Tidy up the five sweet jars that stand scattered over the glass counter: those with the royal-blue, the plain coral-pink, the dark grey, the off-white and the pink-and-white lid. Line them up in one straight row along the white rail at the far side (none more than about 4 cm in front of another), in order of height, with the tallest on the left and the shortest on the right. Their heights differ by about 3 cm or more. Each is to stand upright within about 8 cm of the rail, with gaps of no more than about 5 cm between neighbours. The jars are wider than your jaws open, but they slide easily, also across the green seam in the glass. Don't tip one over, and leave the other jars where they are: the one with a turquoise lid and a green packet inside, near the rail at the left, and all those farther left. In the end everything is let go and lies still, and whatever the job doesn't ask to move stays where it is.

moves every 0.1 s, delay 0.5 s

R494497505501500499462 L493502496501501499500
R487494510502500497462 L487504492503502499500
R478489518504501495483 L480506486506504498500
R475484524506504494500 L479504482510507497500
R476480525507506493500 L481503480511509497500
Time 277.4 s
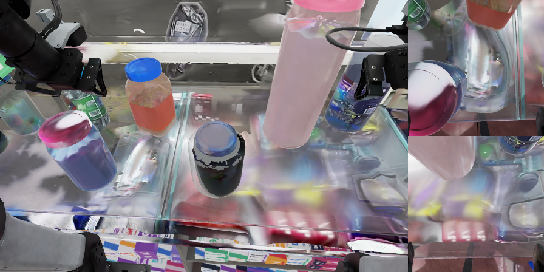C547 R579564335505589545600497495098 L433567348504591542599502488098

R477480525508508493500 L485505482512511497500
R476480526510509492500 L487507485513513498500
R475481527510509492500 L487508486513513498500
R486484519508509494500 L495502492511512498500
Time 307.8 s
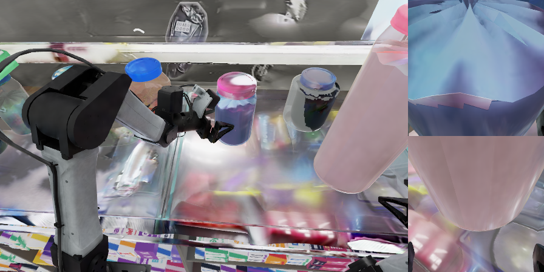C547 R607621319457552574586498551098 L516615385583532545546503411099

R495487512509501505500 L527505526500495499500
R497488511508501504500 L524505523499496500500
R498490508507502504500 L519505520499496500500
R500493506505502502500 L516505518499496500500
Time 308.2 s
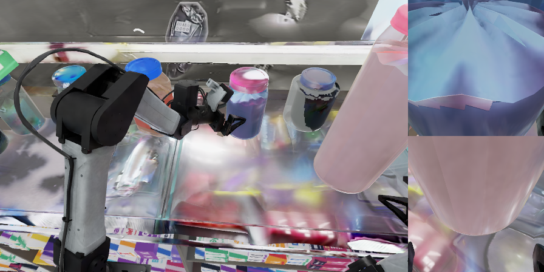C547 R607621321456550574584495553098 L525615392584531545546503411099

R501495504504502501500 L514505516499496500500
R500497502 L512505515499496500500
L509505513499496500500
L509506512499496500500
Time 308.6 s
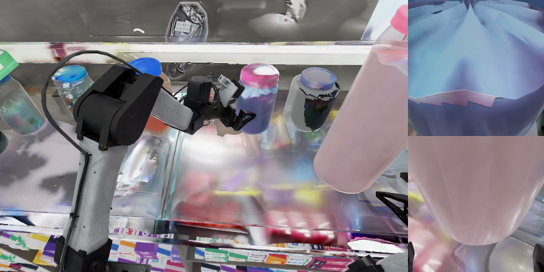C547 R606620323454546576584495554098 L534615397584531546547503412099

L509505512499497500500
R499501499 L510505513500497500500
R498501499 L509506512500497500500
R498501499 L506506510499497500500
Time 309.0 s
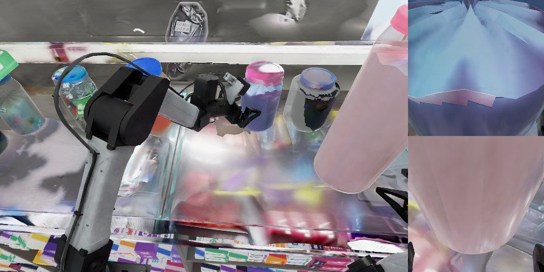C547 R606618324455542579585494552098 L538615400583530546547503412099

R498501499 L504506508499497500500
R498501499 L503506507499497500500
L503506507499497500500
L503506507499497500500
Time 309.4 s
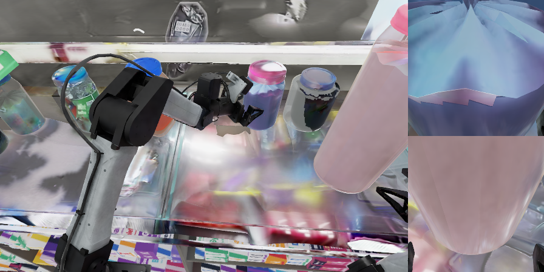C547 R606618324455542579585493552098 L540615402583530546548503412099

L501506506499497500500
L500505505
L499504504
L498503503
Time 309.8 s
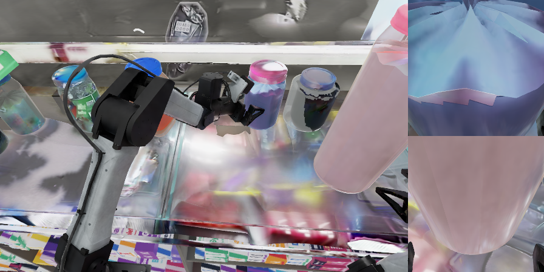C547 R606618324455541579585494552098 L540615402583530546548503412099

L497502502
L497500502
L498500502
L498500502
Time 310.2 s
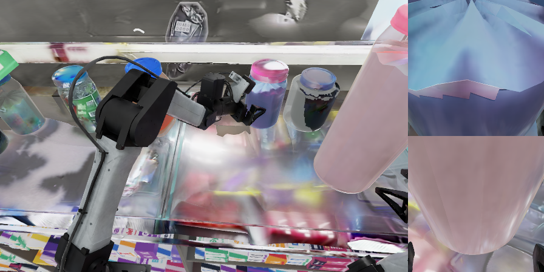C547 R606618324455541579585494552098 L542616403583530547549502413099

L498500501
L498500501
hold
L491499496
L484497492
L474493483
L466481477500501500500
L466464477503502499500
L463448472505503498500
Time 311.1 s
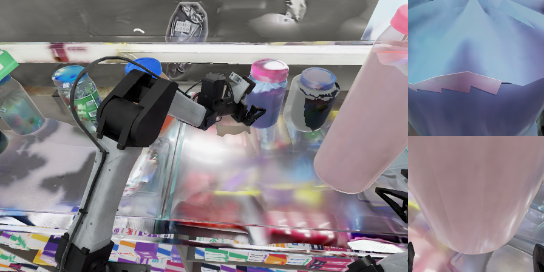C547 R606618324455542579585494552098 L542617404583530548549502413099

L461445464505505499500
L463450462504506499500
L468456464504506499500
L472464464502507499500
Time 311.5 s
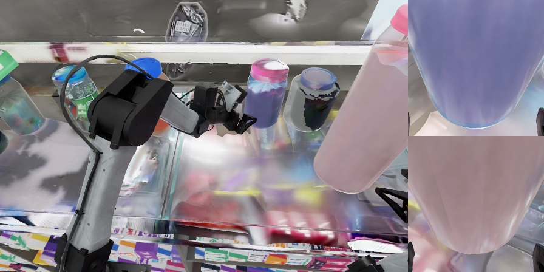C547 R606618324455542579585494552098 L533623399579536549553499415099

L482476470501507499500
L481475471502507498500
L477476468502506498500
L471473465502506499500
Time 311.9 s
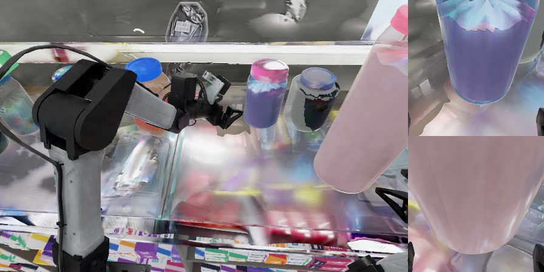C547 R606618324455542579585494552098 L519609393578535553556501417099

L481475472503506498500
L481476472504507498500
L476482469502507498500
L468480466502506498500
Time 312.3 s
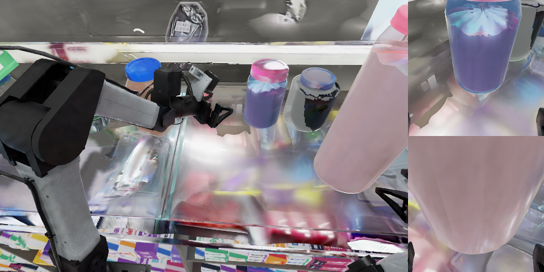C547 R606618324455542579585494552098 L511603387577536552556501417099

L480480472503507497500
L480482472504507497500
L476487470502507497500
L467487468502506497500
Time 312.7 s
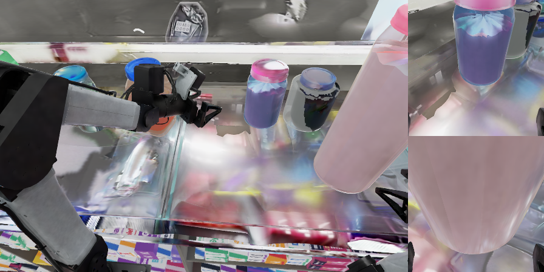C547 R606618324455542579585494552098 L502597381577536554557501418099

L480486473504507497500
L481488474505508496500
L476493473503508496500
L467493471503507495500
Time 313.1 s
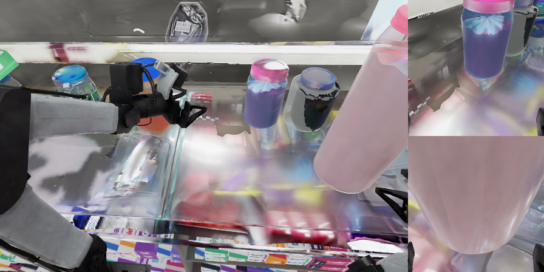C547 R606618324455542579585494552098 L491593377576535555558501419099

L481491474504508496500
L482493475505508495500
L477497476505508495500
L468499477505506494500
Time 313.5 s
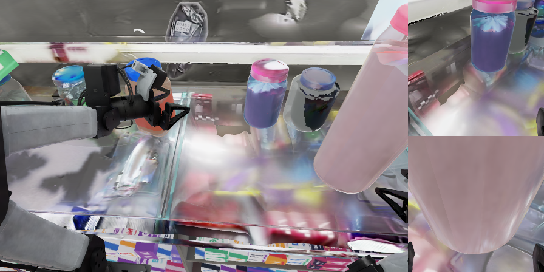C547 R606618324455542579585494552098 L480590374575533557560501420099

L483497478505508495500
L485502482505509495500
L481507486505508494500
L472512490505506493500
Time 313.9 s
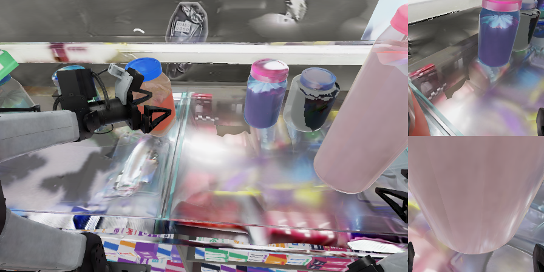C547 R606618324455542579585494552098 L468589371575530559562500422099

L484506489505507494500
L488508494506508495500
L487510500507508495500
L480514507506507495500
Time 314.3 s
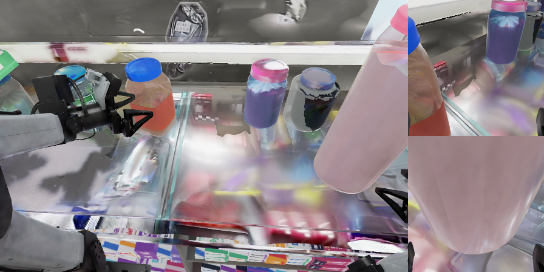C547 R606618324455542579585494552098 L457590370574526562564501423099

L487503503507507496500
L491501507509507497500
L492505512509508498500
L489515517506507496500
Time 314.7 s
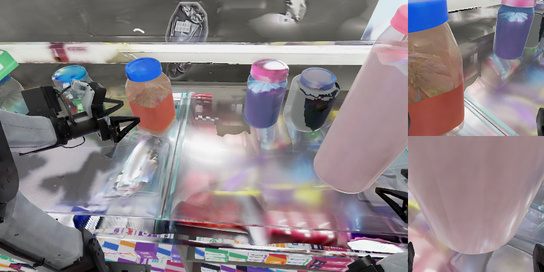C547 R606618324455542579585494552098 L447596371575523563565499424099

L493508509506506497500
L498507509504506497500
L501505511505507497500
L501507513505507497500
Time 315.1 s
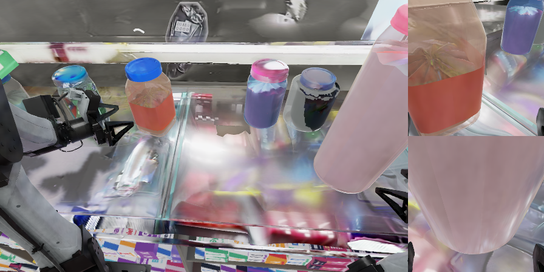C547 R606618324455542579585494552098 L440603376575520563564499423099

L504508509502507496500
L505504506501507496500
L507497502502507497500
L509496501503507497500
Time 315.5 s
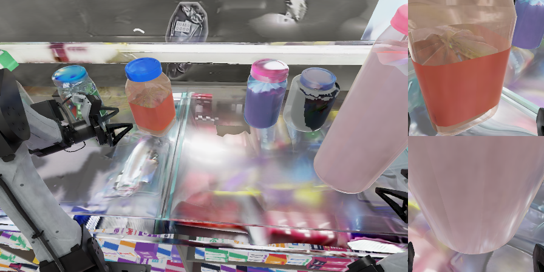C547 R606618324455542579585494552098 L436610383576519563564501423099

L510496501503507497500
L510498501503507497500
L510498500502507496500
L510497500502507497500
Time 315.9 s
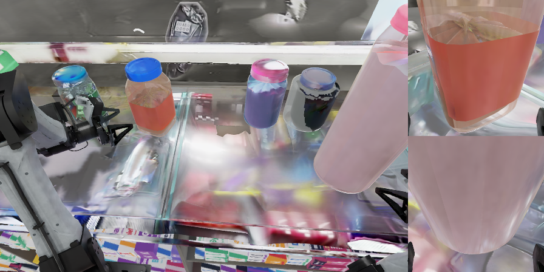C547 R606618324455542579585494552098 L434616388576518563564502423099

L510498500501507496500
L510496499502507497500
L509495497502506497500
L509493496502506497500
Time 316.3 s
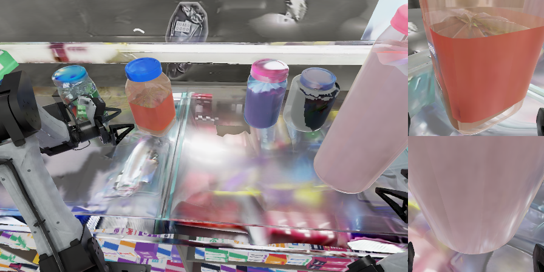C547 R606618324455542579585494552098 L434618390576518562563503422099

L509492495502506497500
L509492495502506497500
L509492495502506497500
L509492494501506497500
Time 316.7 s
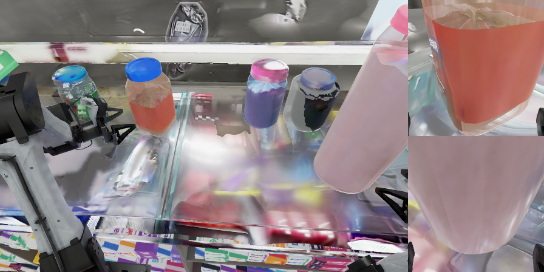C547 R606618324455542579585494552098 L434620392577518562562502422099

L507493495501505497500
L505494496501504498500
L503495497501503499500
L502496499
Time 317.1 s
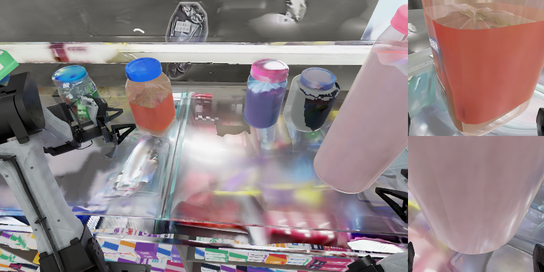C547 R606618324455542579585494552098 L435619392577517562562503422099

L500497500
L500498500
hold
hold
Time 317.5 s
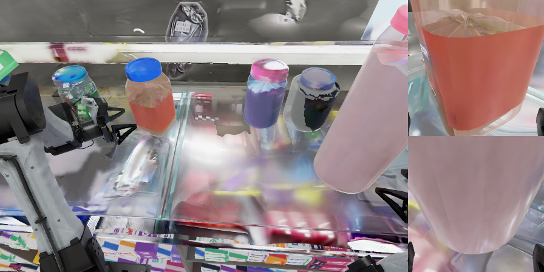C547 R606618324455542579585494552098 L436618391580515559559501419099

hold
hold
hold
hold
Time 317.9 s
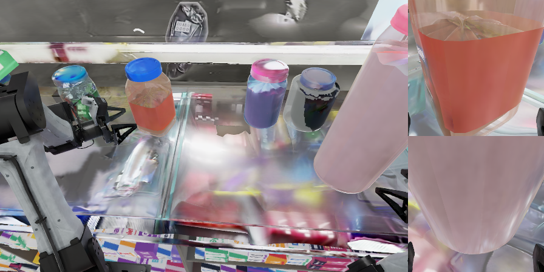C547 R606618324455542579585494552098 L437618391581514557558501419099

hold
hold
hold
hold
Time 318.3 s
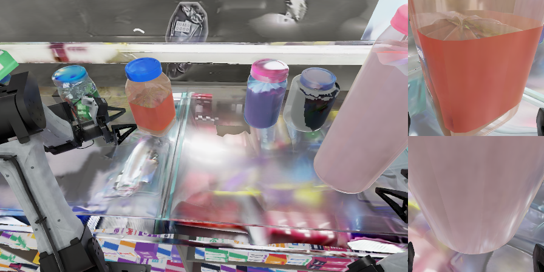C547 R606618324455542579585494552098 L437618391581514557558501418099

hold
L505500504
L510502507
L517505512
L521510514496498498500
L522515514493497497500
L522522513489497496500
L522525512488498497500
L522522512490499498500
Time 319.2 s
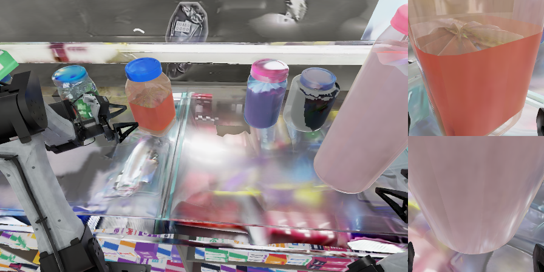C547 R606618324455542579585494552098 L439616392581513557557507418099

L530519511492501499500
L536519511492502500500
L540519511491503501500
L542519511492503501500
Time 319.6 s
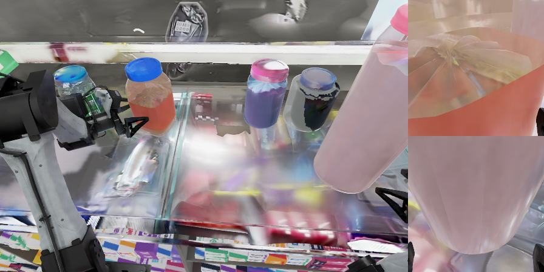C547 R606618324455542579585494552098 L447614397581513557556509418099

L533518509494501501500
L533518508494501501500
L535518508494500501500
L531518508494500501500
